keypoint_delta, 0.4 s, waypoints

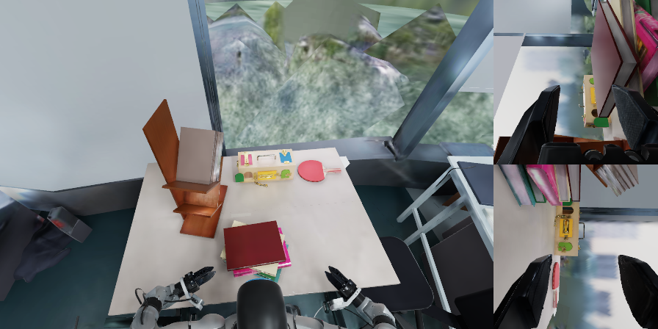R 282 906 239, -63 1 77, -1 -100 1, 58. L -150 868 230, 87 1 49, 0 100 -1, 46. Camera 1044, -2 76 65, 100 3 0

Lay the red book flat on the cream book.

done
